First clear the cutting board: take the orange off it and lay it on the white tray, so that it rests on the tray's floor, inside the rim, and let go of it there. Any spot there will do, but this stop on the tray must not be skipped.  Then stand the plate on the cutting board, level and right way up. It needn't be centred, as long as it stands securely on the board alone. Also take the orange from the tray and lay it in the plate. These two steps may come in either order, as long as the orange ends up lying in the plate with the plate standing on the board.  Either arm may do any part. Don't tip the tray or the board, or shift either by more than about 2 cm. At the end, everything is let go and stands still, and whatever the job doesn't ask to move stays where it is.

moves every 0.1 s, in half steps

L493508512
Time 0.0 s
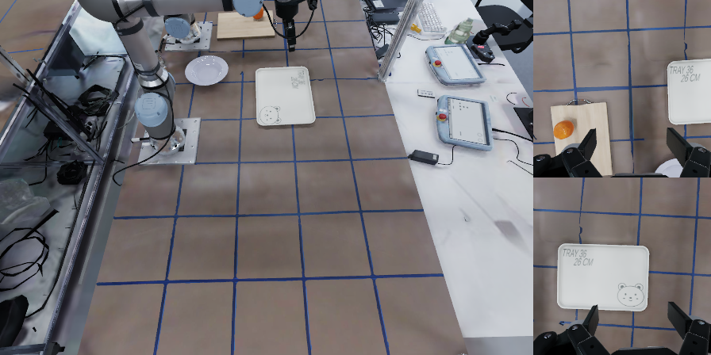C562 R514667471513599503511501401082 L510663588507600500498500400081

L487516527
L471534557
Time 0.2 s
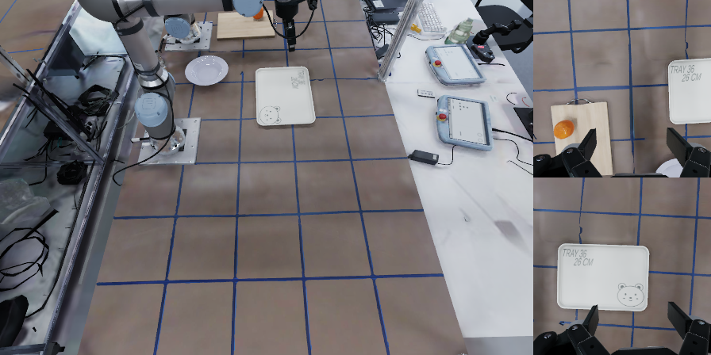C562 R514667471513599503511501401082 L510664590507600500498500400081

L460548583501500503500
L442570614
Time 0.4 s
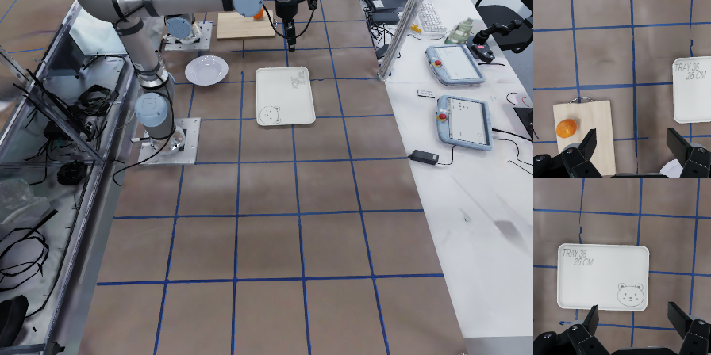C562 R514667471513599503511501401082 L507666594507600500498500400081

L430586637500500504500
L421600653
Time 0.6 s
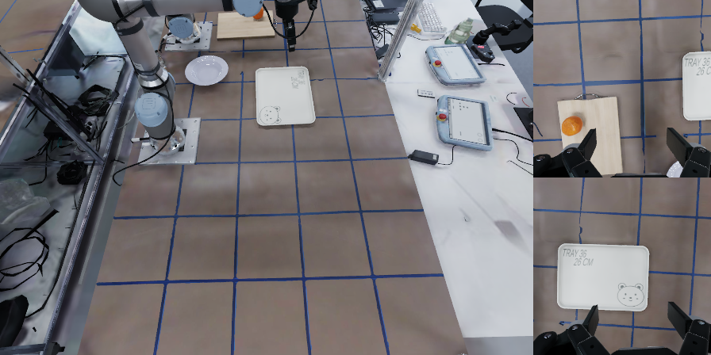C562 R514667471513599503511501401082 L504671602506600500498500400081

L418610660499500506500
L417620662
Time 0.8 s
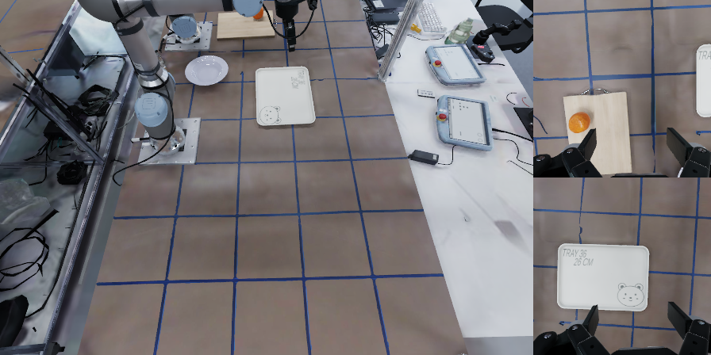C562 R514667471513599503511501401082 L499678612505600500498500400081

L417626662499500506500
L420634657
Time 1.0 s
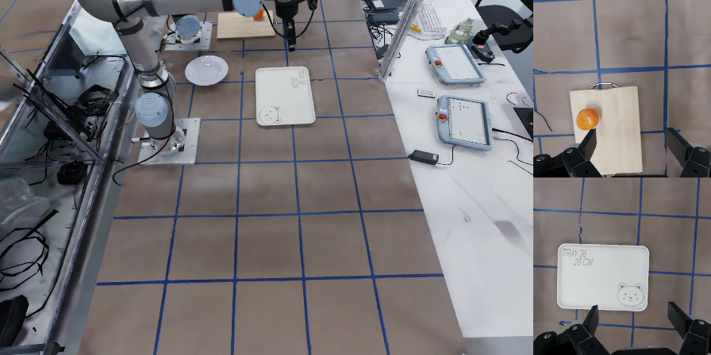C562 R514667471513599503511501401082 L494686622503600500498500400081

L420640652500500504500
L424650643502500505500
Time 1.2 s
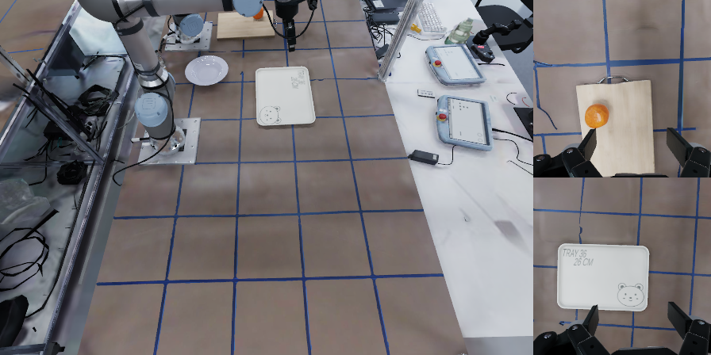C562 R514667471513599503511501401082 L489694631502600499498500400081

L428660636
L437662616
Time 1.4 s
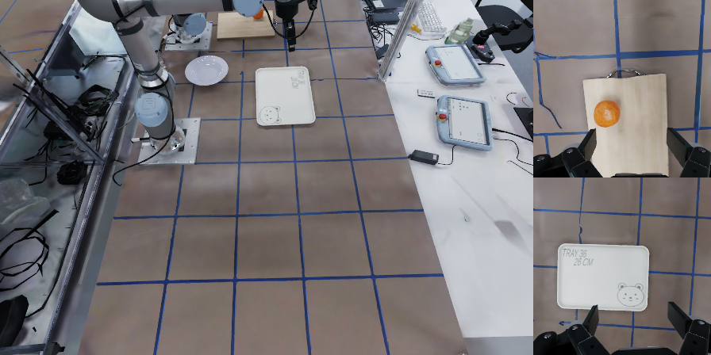C562 R514667471513599503511501401082 L485703640501600500498500400081

L447662598500500504500
L462646570
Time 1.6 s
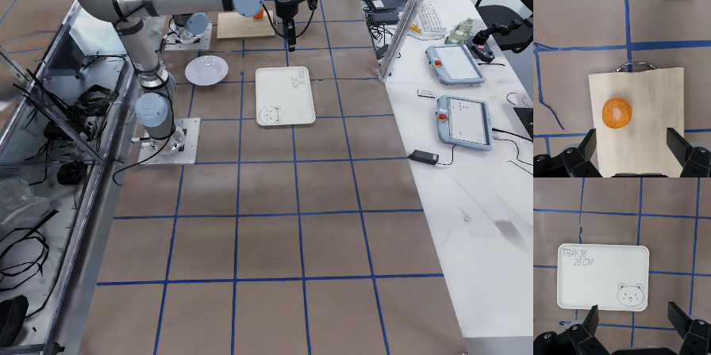C562 R514667471513599503511501401082 L482713646501600500498500400081

L473628549
L482598529
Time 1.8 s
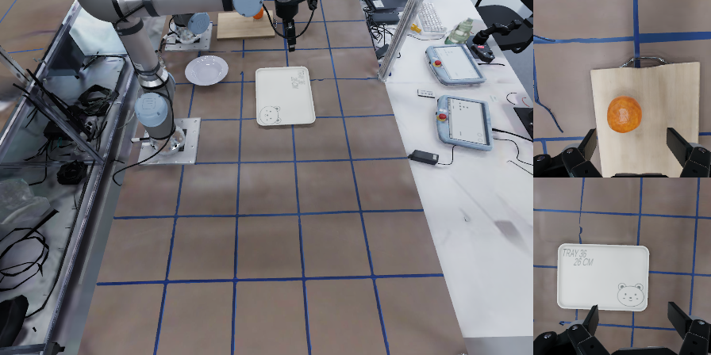C562 R514667471513599503511501401082 L480721649500600500498500400081

L489574517
L493548510
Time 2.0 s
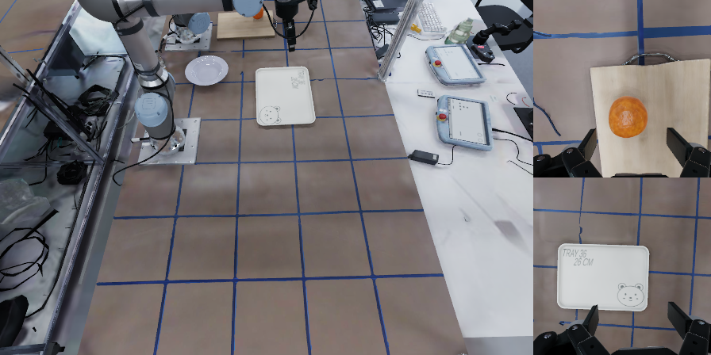C562 R514667471513599503511501401082 L479726650500600500498500400081

L497528505
L498514504
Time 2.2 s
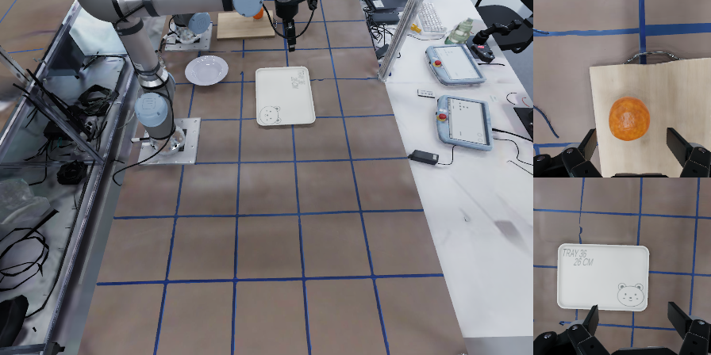C562 R514667471513599503511501401082 L479728651500600500498500400081

L499508502
hold
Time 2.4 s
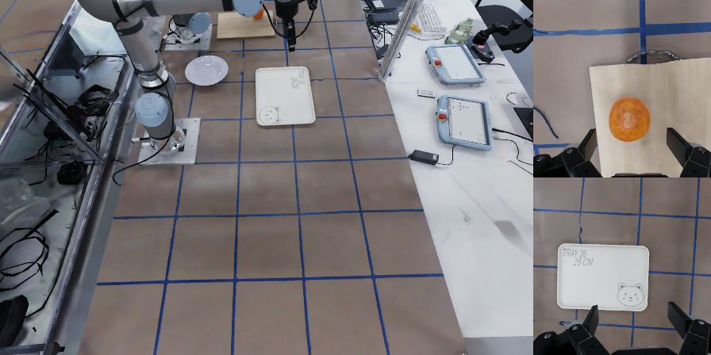C562 R514667471513599503511501401082 L479729651500600500498500400081

hold
hold
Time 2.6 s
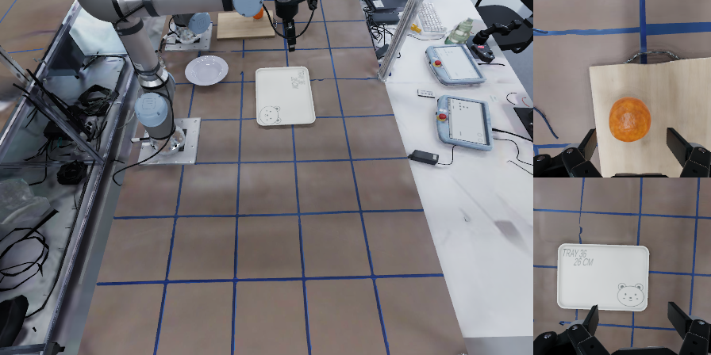C562 R514667471513599503511501401082 L479729651500600500498500400081

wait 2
L496512498
L492526498
L492546498
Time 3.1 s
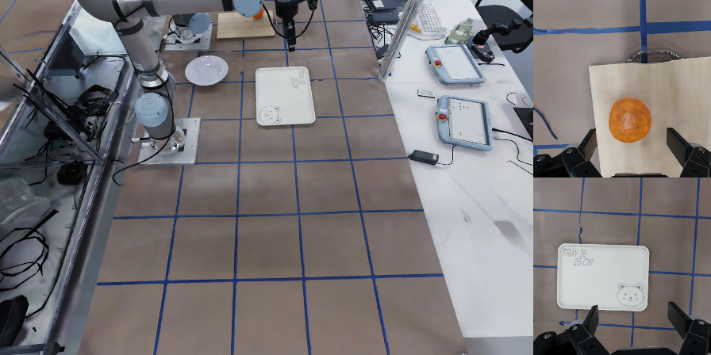C562 R514667471513599503511501401082 L478730651500600500498500400081

L494560499
L496570498
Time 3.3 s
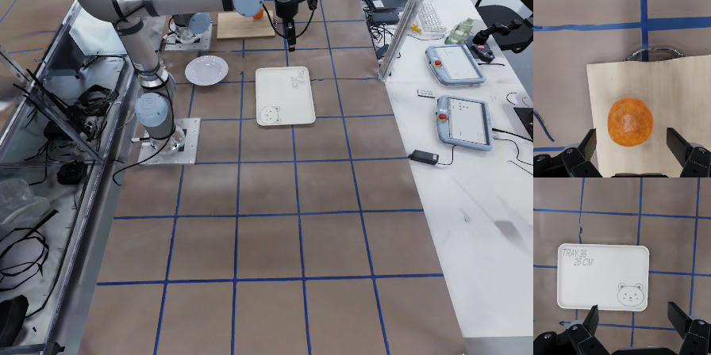C562 R514667471513599503511501401082 L478734651500600500498500400081

L498576499
L498572499
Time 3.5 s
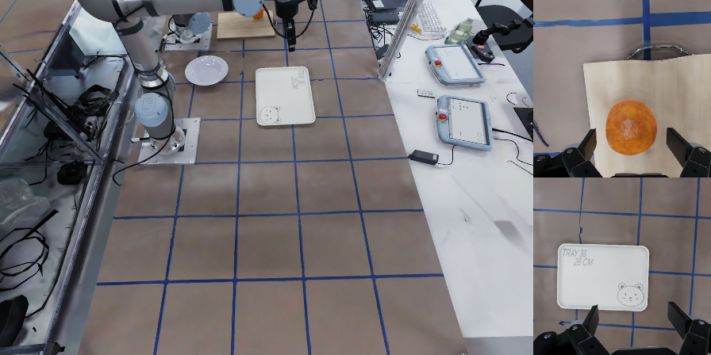C562 R514667471513599503511501401082 L478738651500600500498500400081

L498566499
L498554499
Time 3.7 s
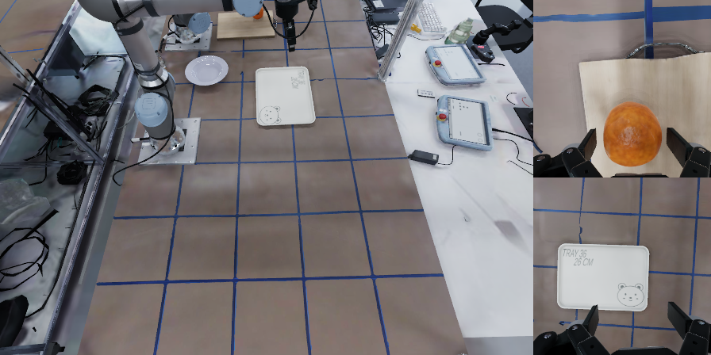C562 R514667471513599503511501401082 L478742651500600500498500400081

L500544500
L500528500
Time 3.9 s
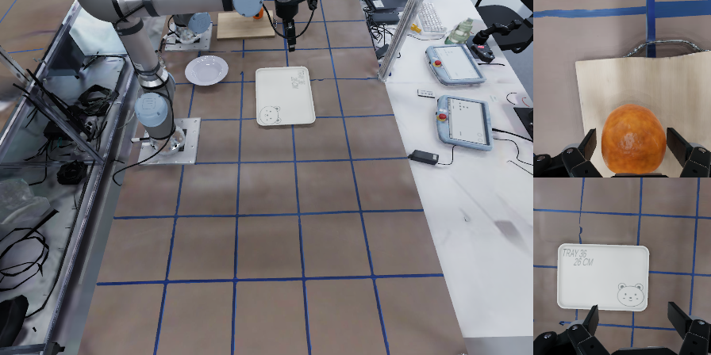C562 R514667471513599503511501401082 L478745651500600500498500400081

L501518498
L501510498
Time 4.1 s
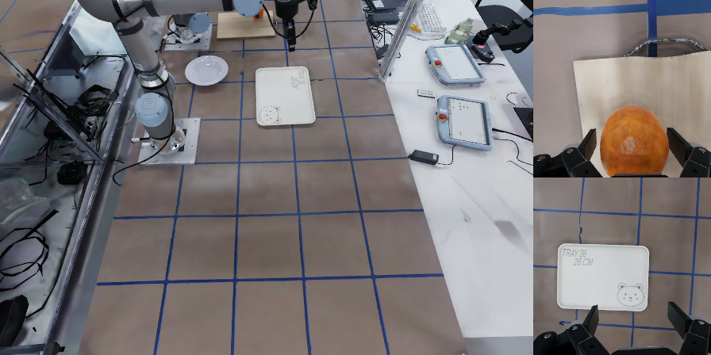C562 R514667471513599503511501401082 L478747651500600500498500400081

L501504498
hold
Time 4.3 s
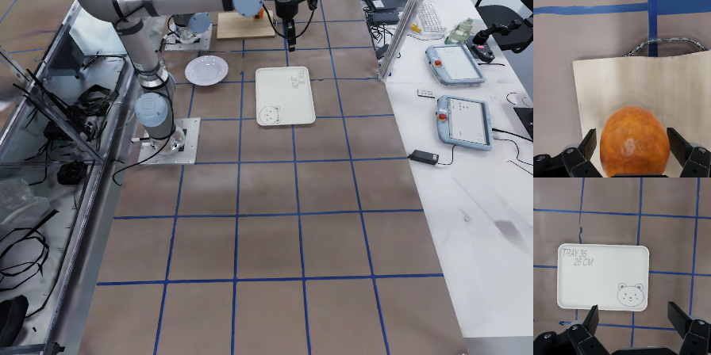C562 R514667471513599503511501401082 L478747651500600500498500400081

hold
hold
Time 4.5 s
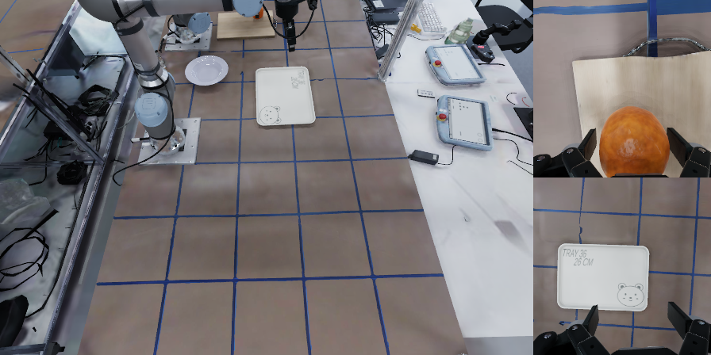C562 R514667471513599503511501401082 L478747651500600500498500400081

R485508506504498502460 L500500500500500500460
R474518511509494505460 L500500500500500500460
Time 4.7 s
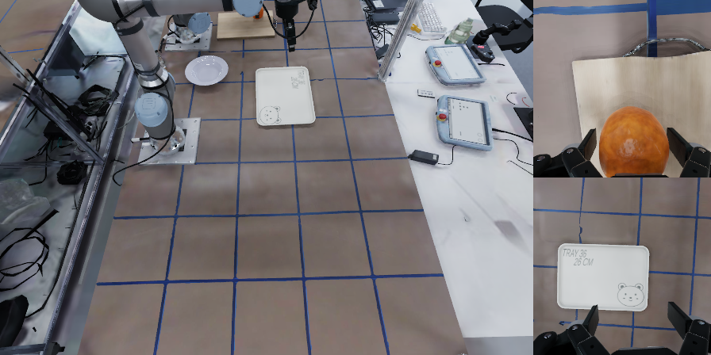C562 R514667471513599503511502401082 L478747650500600500498500400081

R449534522516488509460 L500500500500500500460
R430546528523484512490
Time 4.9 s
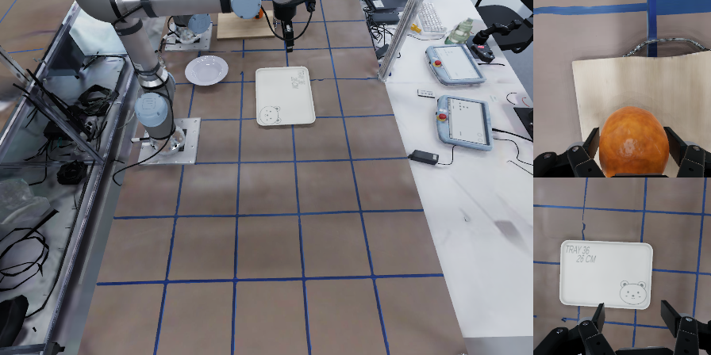C562 R512669472511599506513505401062 L478747650500600500498500400069

R415556536525482516460 L500498500500500500460
R407562538529480518473 L499498502500500500460
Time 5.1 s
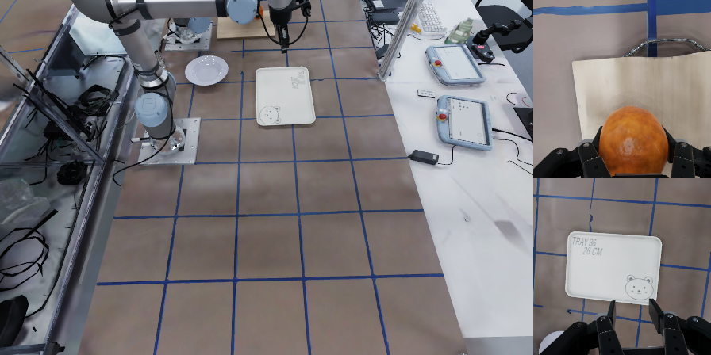C562 R507672474508599512517510402042 L478747650500600500498500400061

R403566541531480519485 L501484494500500500460
R400568541531478519486 L505470487500500500460
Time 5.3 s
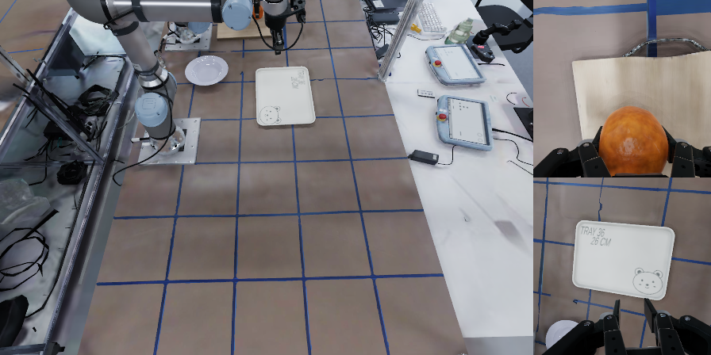C562 R501676477503598518520517404030 L478747650500600500498500400061

R400570541532478517500 L517454452500500500460
R399570543532478517500 L530442423
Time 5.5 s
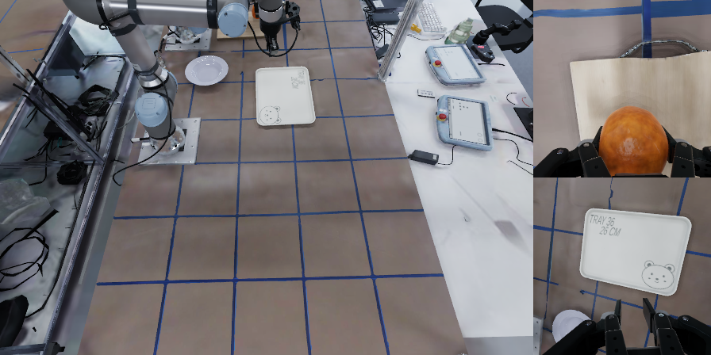C562 R495681479498597525524524406028 L478744648499600500498500400061

R399570543533478518500 L547440380
R400572541533478518500 L561442346
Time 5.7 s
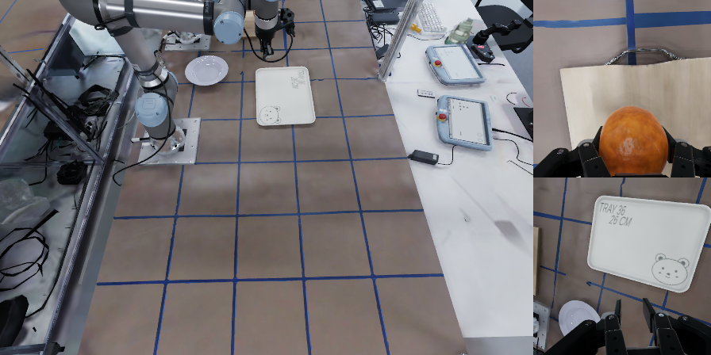C562 R489685482493595531527532409028 L481741642499600500498500400061

R402572542532478520500 L570448320
R402572542532478520500 L575456304
